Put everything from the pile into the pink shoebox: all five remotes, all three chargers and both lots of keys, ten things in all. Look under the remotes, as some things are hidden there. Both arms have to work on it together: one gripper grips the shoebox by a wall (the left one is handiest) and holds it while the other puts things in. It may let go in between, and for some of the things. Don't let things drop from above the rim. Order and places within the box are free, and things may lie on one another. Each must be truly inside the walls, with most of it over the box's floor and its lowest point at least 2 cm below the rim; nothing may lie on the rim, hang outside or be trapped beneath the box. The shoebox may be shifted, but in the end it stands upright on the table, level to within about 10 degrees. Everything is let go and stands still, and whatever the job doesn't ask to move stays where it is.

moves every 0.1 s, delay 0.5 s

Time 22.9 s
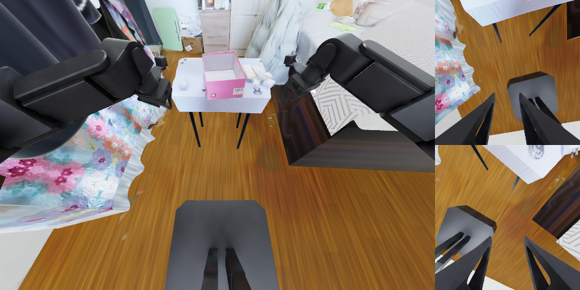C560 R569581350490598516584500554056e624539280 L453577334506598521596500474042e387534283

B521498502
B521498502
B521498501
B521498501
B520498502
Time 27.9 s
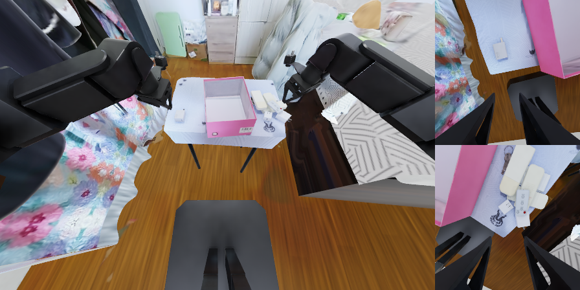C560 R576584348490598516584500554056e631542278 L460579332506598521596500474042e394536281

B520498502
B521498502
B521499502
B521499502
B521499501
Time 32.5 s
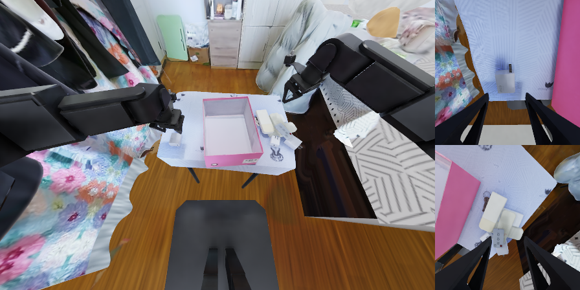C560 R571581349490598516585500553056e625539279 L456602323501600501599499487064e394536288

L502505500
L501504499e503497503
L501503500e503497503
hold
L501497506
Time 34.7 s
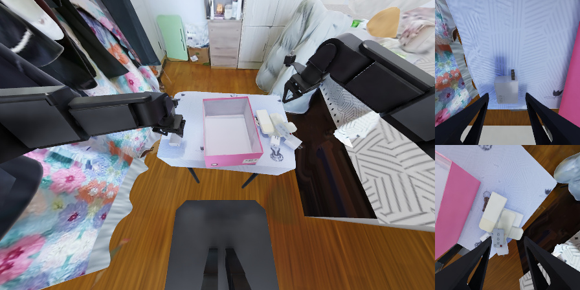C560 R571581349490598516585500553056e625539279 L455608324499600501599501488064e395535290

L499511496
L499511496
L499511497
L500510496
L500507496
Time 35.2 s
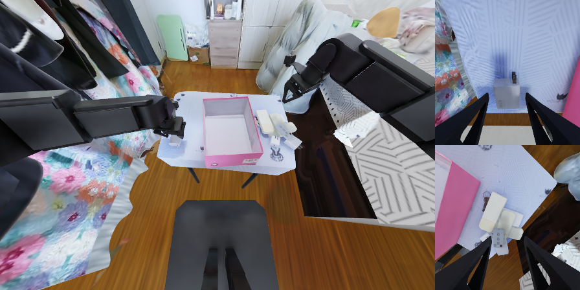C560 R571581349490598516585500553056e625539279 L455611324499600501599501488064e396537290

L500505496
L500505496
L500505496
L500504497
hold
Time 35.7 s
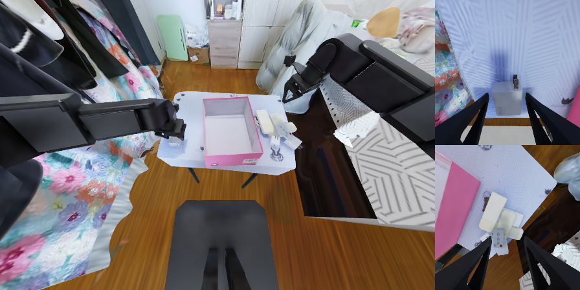C560 R571581349490598516585500553056e625539279 L455614324499600500599501488064e396539290

hold
hold
L500500499500500500460
L500500500500500500460
L500500500500500500460
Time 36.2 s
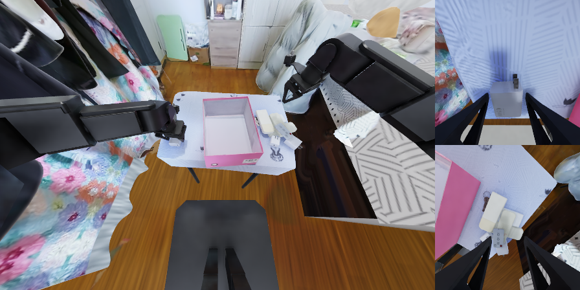C560 R571581349490598516585500553056e625539279 L455615323499600500599501488064e396539289

L500500500500500500460
L500500500501500500460
L500500500501500500460
L502488499
L502477498
L514460498501504499490
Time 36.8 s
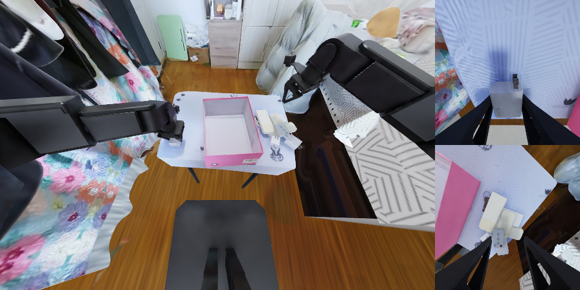C560 R571581349490598516585500553056e625539279 L455615323499600499599500488046e396539289

L524446499502507499490
L532444497503509499490
L540447493502511499490
L546455488502512499490
L548460488502511499490e536464528
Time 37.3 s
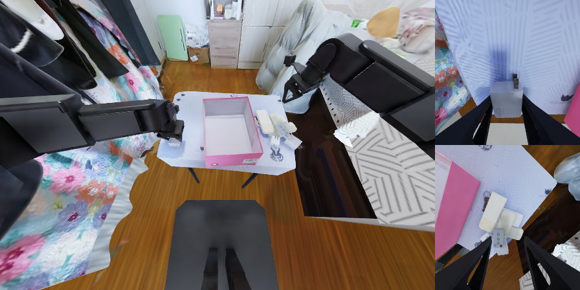C560 R571581349490598516585500553056e625539279 L455611322499600498599501489046e397538290

L545474487501510500490e538470526
L539481494504509501490
L536490490501507500490
L522493492500505500490
L524495493501505500490e524487510
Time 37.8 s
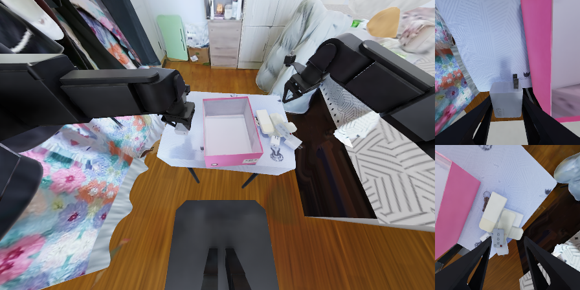C560 R571581349490598516585500553056e625539279 L472588319500600498597499478046e405525299

L527496493501504500490e530486512
L536495494502507501490
L525496494501505501490
L515510500501503501490
L511524501501503501490
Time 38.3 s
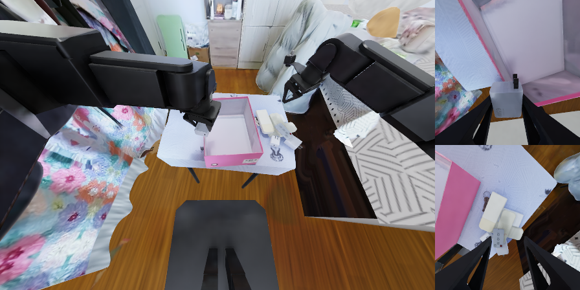C560 R571581349490598516585500553056e625539279 L490583315501600499594499467046e422519309

L513533498500504501490
L512538494498504501490
L506536499
L501535501500500501490
L501525500
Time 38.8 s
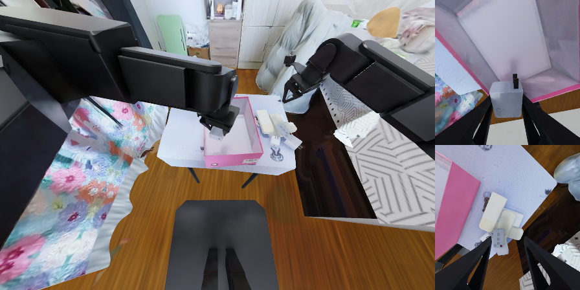C560 R571581349490598516585500553056e625539279 L502585312501600501591500459046e434519313

L500521500
L501519502
L499519500
L499516499
L500512502
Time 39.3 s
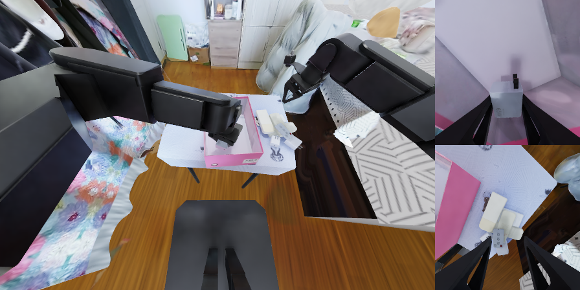C560 R571581349490598516585500553056e625539279 L507602310501600500589499454046e439531313

L500510501
L500509501
L499508500
L499508501
L499509501
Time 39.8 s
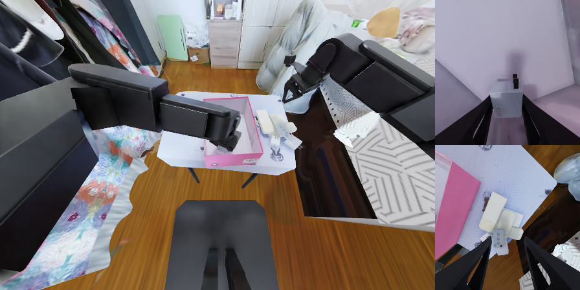C560 R571581349490598516585500553056e625539279 L507610310501600500589499454046e440537312

L499506501
L499503501
L499503501
L499503501
L499503501
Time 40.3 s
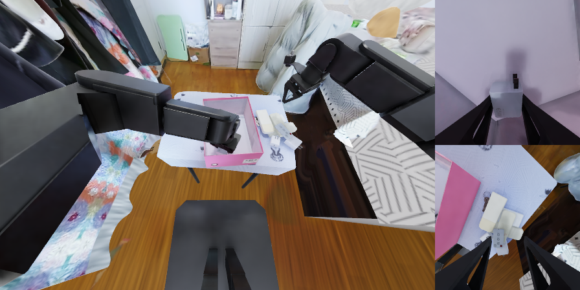C560 R571581349490598516585500553056e625539279 L508614310501600500589499454046e440540312

L499503501
L499503500
L499503500
L499503500
R500501499 L499503500500500501515
R500501498 L499502500500500501515
R500502497e504487500 L499494501500500501514
R501503496e505482500 L499484500
R504499495 L500470500
R501498495 L501458502
R498500496 L503458502
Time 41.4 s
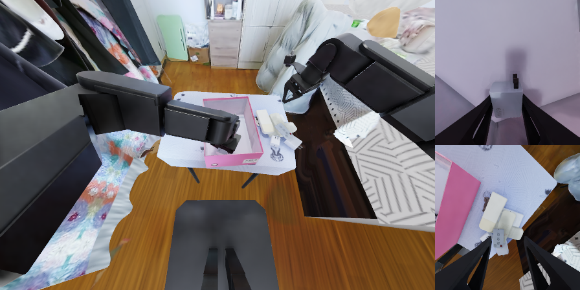C560 R571581349490598516585500553056e625539279 L508615310501600500589500454051e441540312

R498501495501500500500e504482500 L502460500
R500502494e505479500 L501459498
R504498494 L501455500
R501499497 L501469501
R498502494 L501479500504508496500
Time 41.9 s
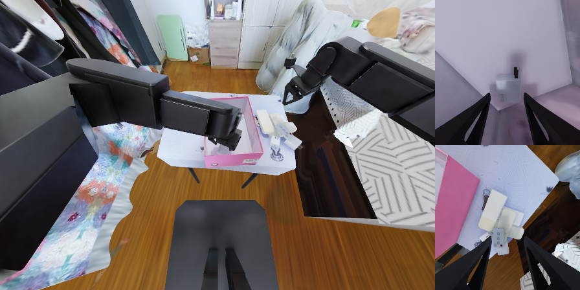C560 R571582347490598515585500553056e627534279 L507606311499600500590501455058e441534313

R499503492501500501500e504488497 L500482497504514493500
R500505489e505486496 L496478499506516492500
R503503488 L493476504507514491500
R500503489501500500500 L495479500507515491500
R498505487 L495481497507515491500
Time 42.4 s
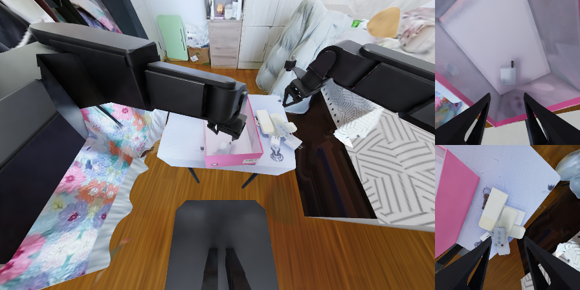C560 R571583346490598516585500552056e628530279 L508590311501600501588500453058e439522314

R500508485501500500500 L494484493506515492500
R500509485e505494494 L493486493506515492500
R500508484e505493494 L493489490506515492500
R500505485500500500500 L491493488506515492500
R499504488 L491496484506515492500
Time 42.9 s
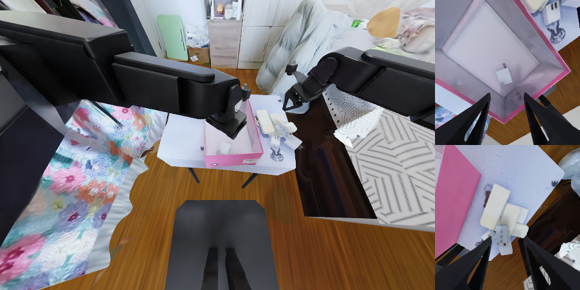C560 R571585342489598518586500551056e630526277 L509583310517598507571493430058e430518312

R499508486501500500500 L489500482505515493500
R500511488 L490502479504515493500e474510486
R499511488500500501500 L489504479504514493500e474511485
R500513490 L491504478503515492500
R500514490 L491501482505515493500
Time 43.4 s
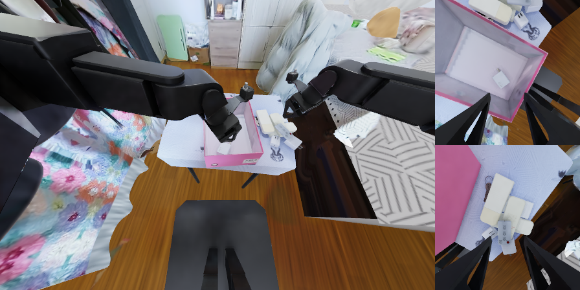C560 R572589336489598519587500550056e632526274 L509579306535593511547492412058e418518307

R500514492 L491509484504512494500
R500514493 L491516483502511495500
R500511495 L492522487500506498500
R500508496 L494521497
R501506498 L496518500e498515496
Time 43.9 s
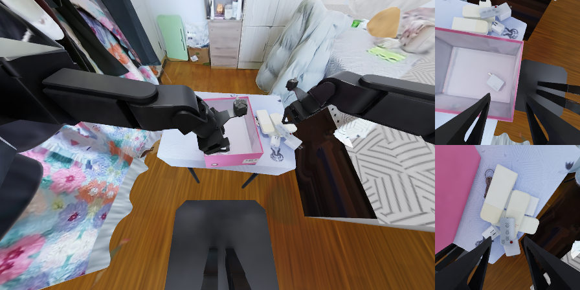C560 R572594332488597521587500548056e633527272 L506580298551586508518498402058e407521301

R500506499 L497515502e498513497
R501506499 L497512501
R500504499 L497508503
R500504499 L497508502
R500505499 L497509501
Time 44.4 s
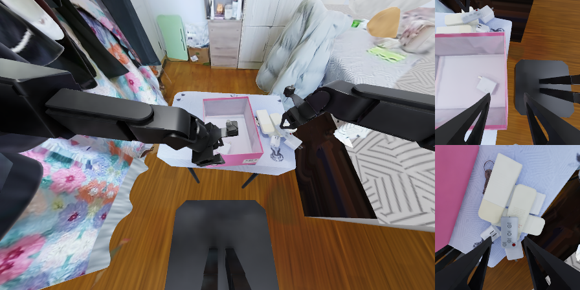C560 R572598331488597521587500549056e633529271 L505587292558582503504501400058e403525298

R500505499 L498509501
R500505499 L498508501
R501504500 L497505501
R501504500 L498502500
R501503500 L498501501
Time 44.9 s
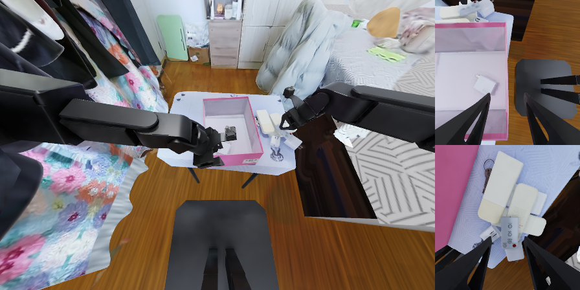C560 R572599330488597521587500549056e633530271 L505593293557582504505501400058e403530298

R501503500 L498501501
R501502500 L498501501
L498501500
hold
hold
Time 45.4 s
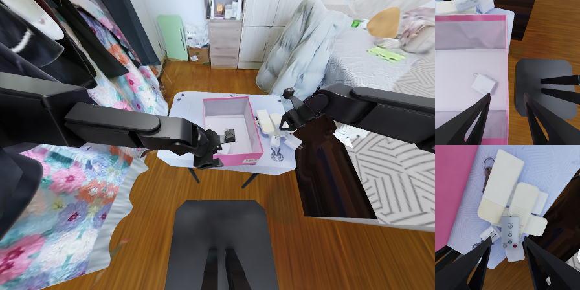C560 R572600330488597521587500549056e633530271 L504595293557582504505501400058e403531298

hold
L500499500500500500460
L500500500500500500460
L500499500500500500460
L500500500500500500475
L500499500500500500494
hold
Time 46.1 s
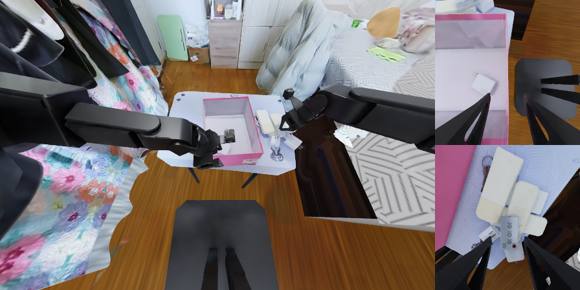C560 R572600330489597520587500549056e633530271 L504595293557582504505501400052e403531298

hold
hold
L497499500500498500498
L494499500500495500498
L491500500500493500498
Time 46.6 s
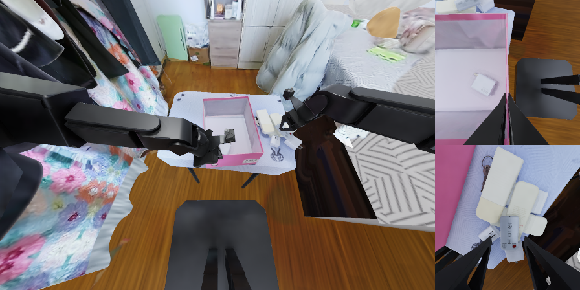C560 R572600330489597520587500549056e633530271 L504595293557582504505501400002e403531297

L490500498500494500498
L490499497499495500498
L490499497499495500498
L492499498500495500498
L495500497
L498499497
L499499498
L499499498
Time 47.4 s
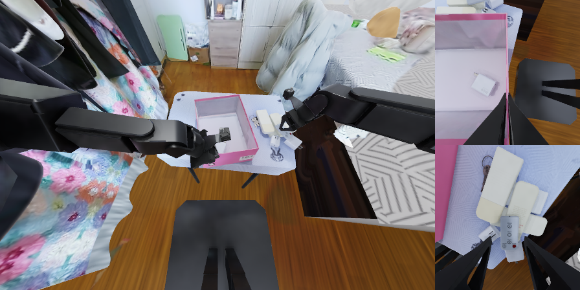C560 R572600330489597520587500549056e633530271 L501595294556582510515501401003e400532295

L499499498
L499499498
hold
hold
hold
hold
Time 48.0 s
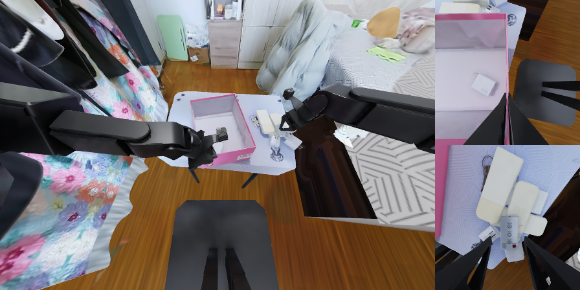C560 R572600330489597520587500549056e633530271 L499595294556582512519501402003e399532294

R500503500
R501506500
R500506500
R500506500
R499507501
R498506500
R498506500
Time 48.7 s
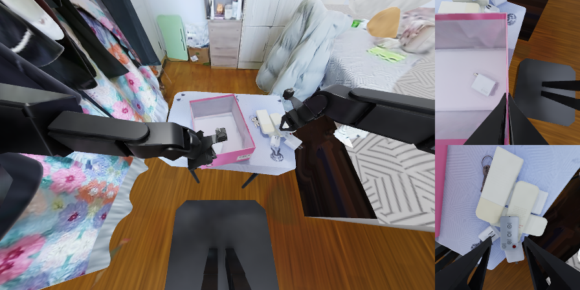C560 R572601330489597521587500549056e633530271 L499595293556582512519501402003e398532294

R497506502
R497506501500500500500
R497506500
R497506501
R497505501
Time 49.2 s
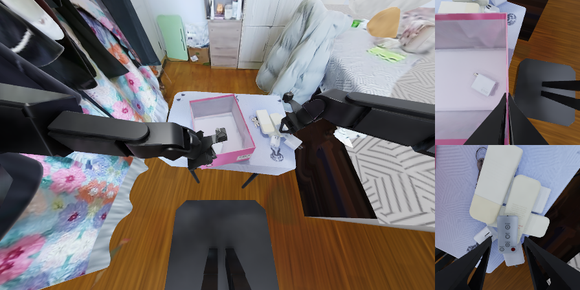C560 R573604330489597520588500548056e633531271 L499595293556582512519501402003e398532294

R497503501
R497501501
R497500501
R497500500
R497500500
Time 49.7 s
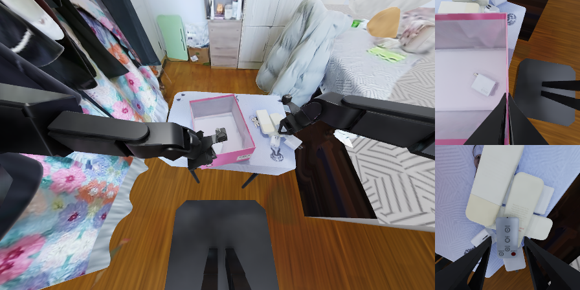C560 R574607330489597521588499548056e633532271 L499595293556582512519501402003e398532294

hold
hold
hold
hold
R499500500500500500460
R499500500500500500460
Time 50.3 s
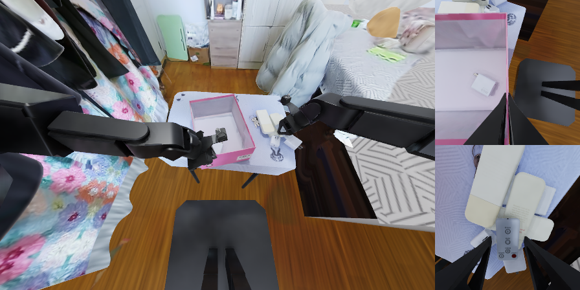C560 R573607330489597521588500548056e632533272 L499595293556582512519501402003e398532294

R499500500500500500460
R500500500500500500464
R500500500500500500464
R500500500500500500464
R499489500
R497478500
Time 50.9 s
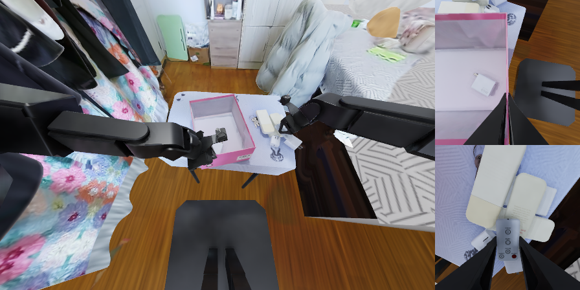C560 R573607330489597521588500548037e632533272 L499595293556582512519501402003e398532294

R481465503
R465457505
R448457505502498503490
R441461504501497503490
R448469503502497502490
R457475503502498502490
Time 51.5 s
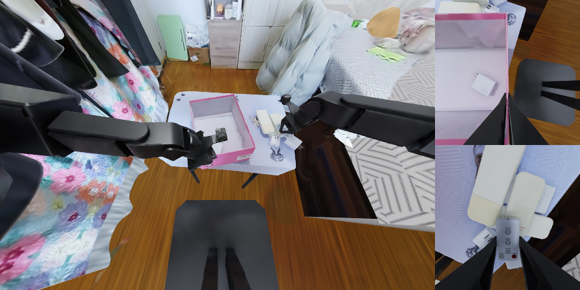C560 R573604330491598519588499547037e631532273 L499595293556582512519501402003e398532294

R463479502
R476485503
R474487503502498501490e481484519
R471489502e476482523
R462486503501498499490
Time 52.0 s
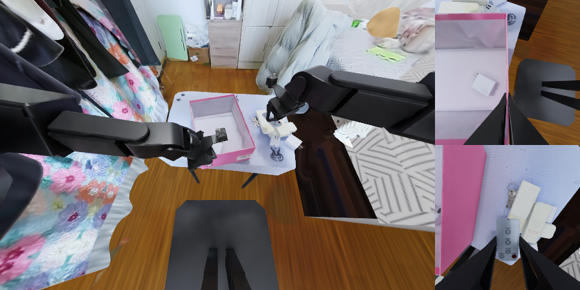C560 R552589332491598519589500545037e622530285 L499595293556582512519501402003e398532294

R471491501
R476496502
R476497505e474487517
R463496506e463485523
R474493506
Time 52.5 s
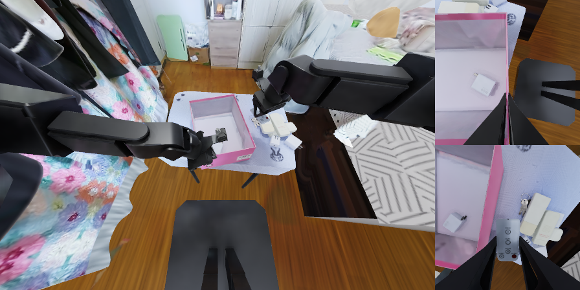C560 R537584333490598519589500545037e612526296 L499595293556582512519501402003e398532294

R478497506
R477498508500503499490
R464498507
R473496504
R478497506e476489509
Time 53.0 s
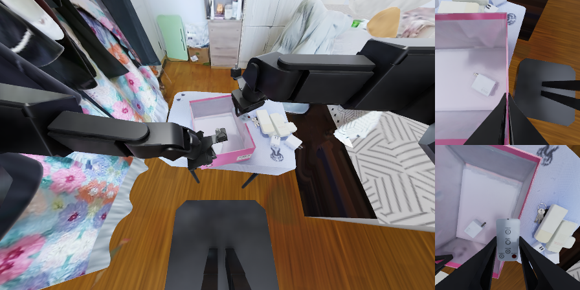C560 R521582332489598518588501548037e597524305 L499595293555582512519501402003e398532294

R476499509501503499490e472489509
R464498509
R474498504
R488512506
R495526508500503500490
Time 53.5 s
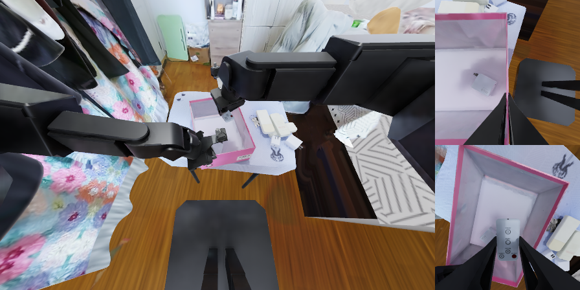C560 R507583333489598518588501548037e583524311 L499595293555582512519501402003e398532294

R492537504498503499490
R490538500
R492535502
R498534504
R500524503
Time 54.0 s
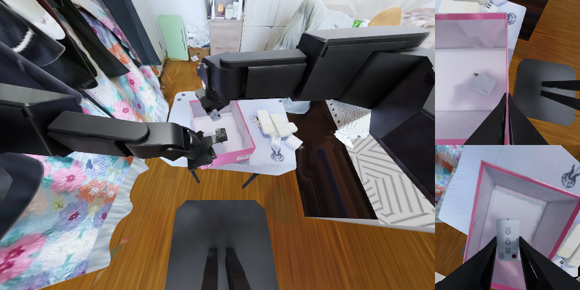C560 R496587334489597520588500547037e571526313 L499597292555582512519501402003e398534292

R500519503
R499517504
R500518502
R501516501
R500511503
